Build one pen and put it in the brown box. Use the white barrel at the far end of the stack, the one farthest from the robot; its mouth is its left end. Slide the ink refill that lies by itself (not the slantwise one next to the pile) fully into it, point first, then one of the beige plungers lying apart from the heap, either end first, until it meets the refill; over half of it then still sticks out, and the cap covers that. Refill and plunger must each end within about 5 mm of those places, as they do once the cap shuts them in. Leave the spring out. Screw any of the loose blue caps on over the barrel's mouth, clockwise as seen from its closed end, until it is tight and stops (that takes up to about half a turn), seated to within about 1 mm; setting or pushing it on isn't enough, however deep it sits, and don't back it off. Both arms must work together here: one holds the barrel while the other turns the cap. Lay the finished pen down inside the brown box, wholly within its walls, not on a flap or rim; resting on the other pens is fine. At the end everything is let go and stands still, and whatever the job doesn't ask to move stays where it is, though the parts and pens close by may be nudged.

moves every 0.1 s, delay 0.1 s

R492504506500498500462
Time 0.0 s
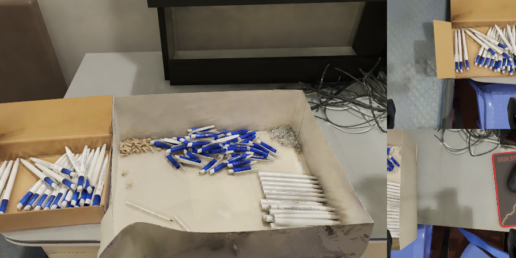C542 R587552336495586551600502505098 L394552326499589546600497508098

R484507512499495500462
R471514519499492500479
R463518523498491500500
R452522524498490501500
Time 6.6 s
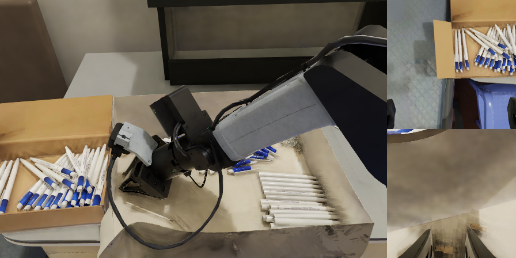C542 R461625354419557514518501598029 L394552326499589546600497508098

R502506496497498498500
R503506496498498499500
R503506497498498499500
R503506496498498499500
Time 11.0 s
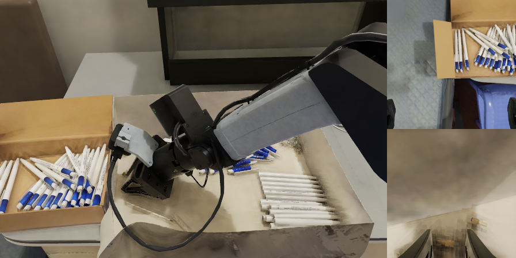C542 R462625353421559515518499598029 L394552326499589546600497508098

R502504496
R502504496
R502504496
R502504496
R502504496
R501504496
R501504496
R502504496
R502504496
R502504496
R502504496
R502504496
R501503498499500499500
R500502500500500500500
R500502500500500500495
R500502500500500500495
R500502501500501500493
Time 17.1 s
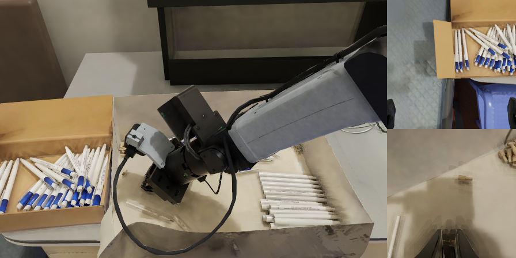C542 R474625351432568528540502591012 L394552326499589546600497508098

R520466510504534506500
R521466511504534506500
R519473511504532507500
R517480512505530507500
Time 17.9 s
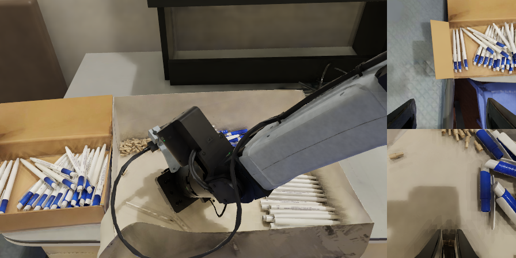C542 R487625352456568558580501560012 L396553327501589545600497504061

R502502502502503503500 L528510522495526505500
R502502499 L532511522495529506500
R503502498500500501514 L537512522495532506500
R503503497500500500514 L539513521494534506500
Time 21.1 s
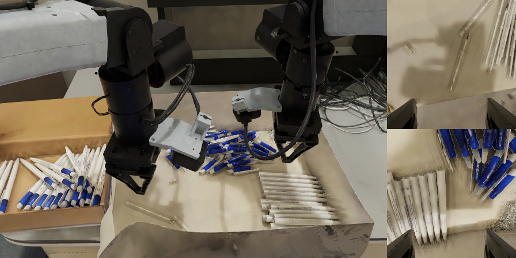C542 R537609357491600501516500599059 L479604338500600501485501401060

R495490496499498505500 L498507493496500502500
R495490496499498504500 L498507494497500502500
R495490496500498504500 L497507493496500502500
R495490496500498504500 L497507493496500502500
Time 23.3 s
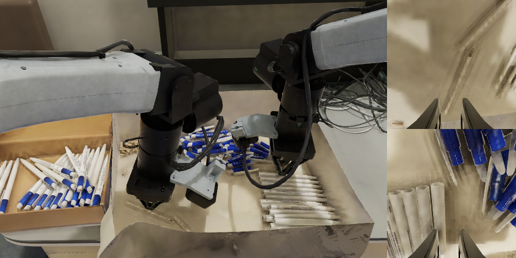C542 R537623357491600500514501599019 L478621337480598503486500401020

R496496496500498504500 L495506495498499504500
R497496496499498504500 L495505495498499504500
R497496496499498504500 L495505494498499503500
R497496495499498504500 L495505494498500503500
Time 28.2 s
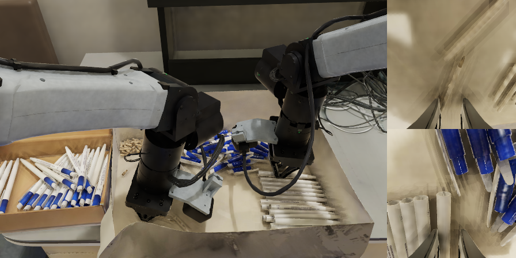C542 R536625357487599501513500599019 L476626335474597502487498401020

R500505499 L504502504
R501504499 L504502504
R501503499 L504502504
R501503499 L504502504
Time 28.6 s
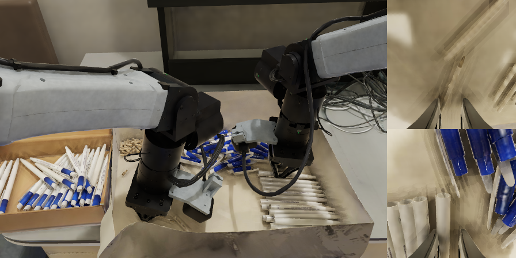C542 R536626357487599501513501599019 L476626335474597502487498401020

R501503499 L504502504
R501503499 L504502504
R501503499 L504502503
R501503499 L503501502
R501503499 L504501502
R501503499 L503501502
R500503499 L503501502
R500502498 L503501502
R500503498 L503502502
R501503499 L504501502
R501502499 L503502502
R501502499 L503501502
R501502499 L503501502
R500502499 L502502501500500499500
R500502500 L500502500500500500500
R500502500500500500481 L500502500500500500480
R500502500500500500481 L500502500500500500480
R500502499500500500492 L500502499499500500493
R500502499500500500492 L500502498
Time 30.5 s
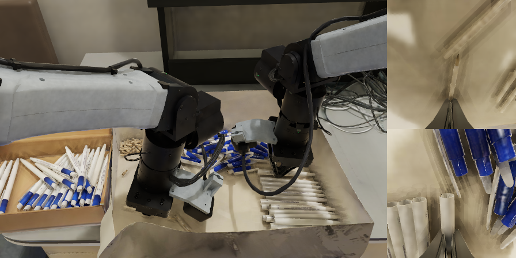C542 R536626357487599501513501599008 L476626335474597503487499401002

R501502499500500500492 L500502498
R500502499 L500502498
R500502499 L500502498
R500502499 L500502499
R501502499 L500502499
R501502499 L500502498
R501502499 L500502499
R500502499 L500502499
R500502499 L500502498
R500502499 L500502499
R500502499 L500502499
R500502499 L500502498
R501502499 L500502499
R501502500 L500502499
R501502499 L500502499
R498493499 L501493498
R495484500 L502484498
R493475500 L504475498
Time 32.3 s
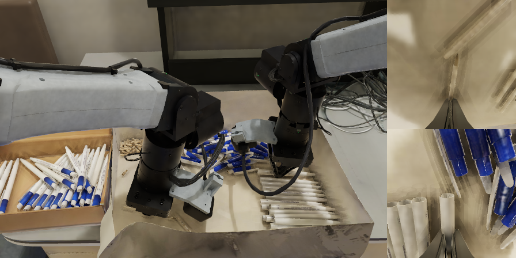C542 R536626357487599501513501599008 L476626335474597503487499401002

R491467501 L504467497
R485460502500501504492 L505458504508503498498
R483456499498503507492 L506452509517506495499
R477454496494505513492 L504444509523509494499
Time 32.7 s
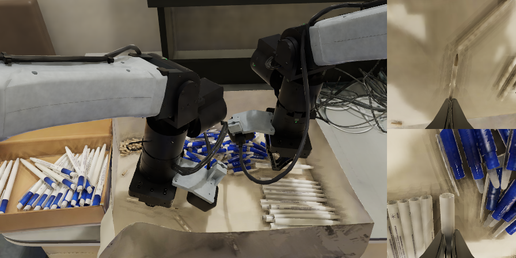C542 R534620357486599499512503599008 L478621337477597505486502401002

R472454493492506518492 L504435510528512493499
R467455490489507522492 L505433514531515494499
R465458489487508524492 L504438517533516496499
R466459489486508524492 L506445523534516499499
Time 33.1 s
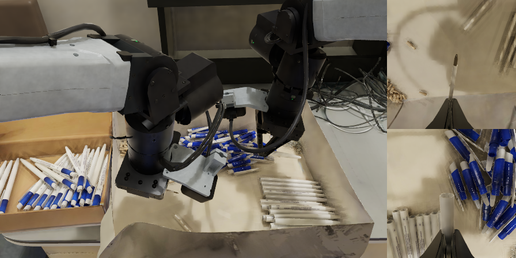C542 R525610356470595493515512598008 L479607337485595527476523406002

R468462491486508523492 L508447529536515500499
R473465492487507521492 L510446534538514501499
R475466493488506519492 L511443535539512502499
R479467495489506517492 L511438535541510503499
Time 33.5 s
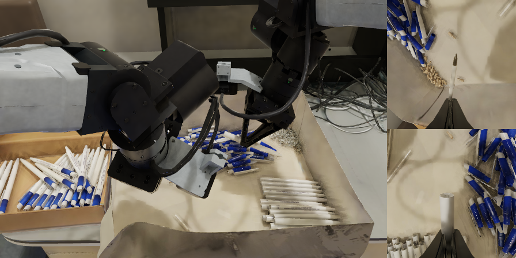C542 R517602354450586485517527595008 L481598342492584554462548421002

R481468496491505515492 L511433535542508502499
R485472497493504512492 L509430533542504503499
R488475498494504510492 L507426532543501502499
R491480500496503508492 L507432530540498503499
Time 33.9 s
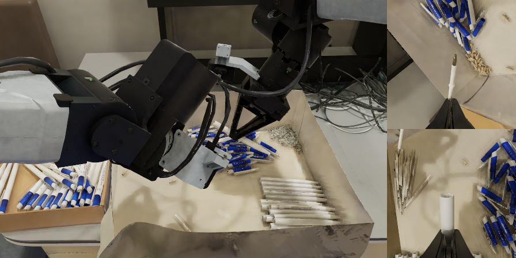C542 R512597352440577480516536592008 L485588350497562578452568444001

R494484500498502506492 L506439527537495503499
R496487501499502504492 L504439523534492502499
R497487502500502503492 L502444520531491501499
R498488502 L499450515526490500499
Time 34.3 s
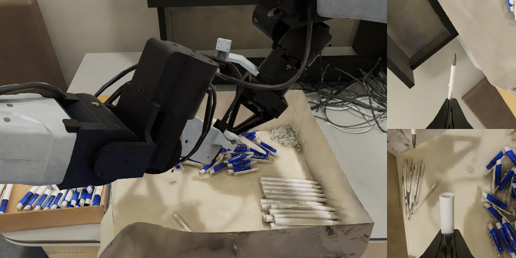C542 R510596352437574479516540590008 L488575358495535593449579467001

R498488502 L497452511523489499499
R498488502 L497459506518491497499
R498488502 L497466502513493496499
R498488502 L501478500508497496499
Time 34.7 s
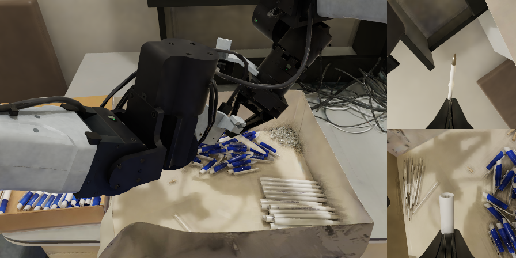C542 R510596352436574479516540590008 L488568362489519598448583478001

R498489503 L504488498505500497499
R499489503 L508496497503502497499
R499489503 L510503496502503497499
R499490502 L511506496502503497499
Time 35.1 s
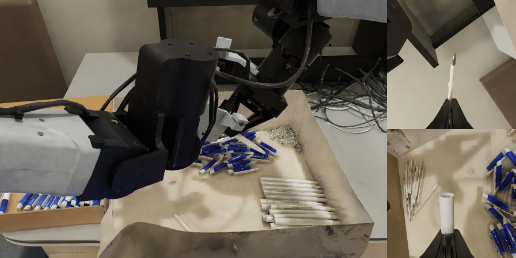C542 R510595352436574479516540590008 L489568362489517598448583480001

R498490502 L512506497502503497499
R498490502 L510501497502503496499
R498490502 L509497497502502495499
R498490502 L505495498501501497499
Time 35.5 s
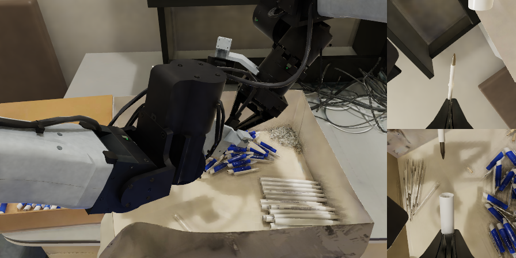C542 R510595352436574479517540590008 L492574361492519598446582479001

R498490502 L502496498500500499499
R499491502 L501495499
R499493501 L501494499
R500495500 L502493499
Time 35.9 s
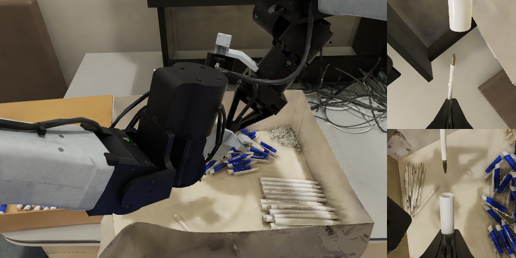C542 R509594352435573479516540590008 L492575360492520598445581479001

R501496500 L502492499
R501496500 L502491499501500497499
R501496500 L502490499502500497499
R501496500 L502490499502499497499
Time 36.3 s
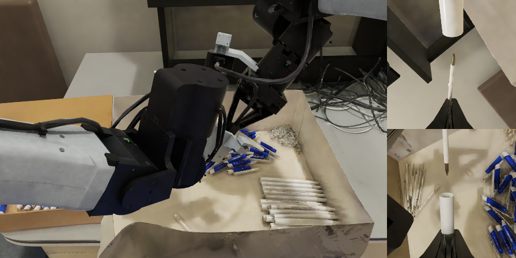C542 R509594352435573479517540590008 L492576360492521597444580478001

R501496500 L501489499502499497499
R500496500 L501489500502499497499
R500496500 L501489500502499496499
R500496500 L502488500503499496499
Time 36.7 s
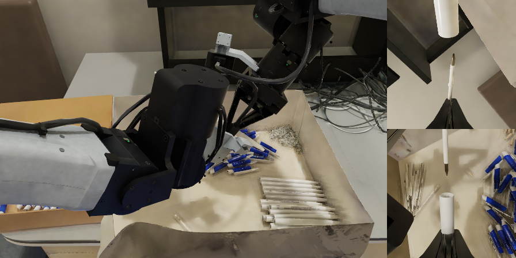C542 R510594352435573479517540590008 L492576360492522597444580478001

R500496500 L502488500503499496499
R500496500 L502488500503499496499
R500496500 L501483500504499495499
R500496500 L500478499505498493499
R500496500 L501480500504499494499
R500497500 L501482500504499495499
R500497500 L501482500504499495499
R500497500 L501482500504499495499
R500498500 L501485500503499495499
L502488500503499496499
L502488500503499496499
L502488500503499496499
L501488500503499496499
L502488500503499496499
L502488500503499497499
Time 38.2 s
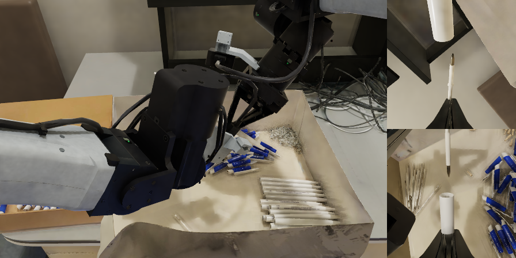C542 R510593352435573480517540590008 L492576360492522597444580478001

L501488500503499497499
L501488500503499496499
L501488500503499497499
L501488500503499497499
L501488500503499497499
L501488500503499496499
L501488500503499496499
L501488500502499497499
L501489500502499497499
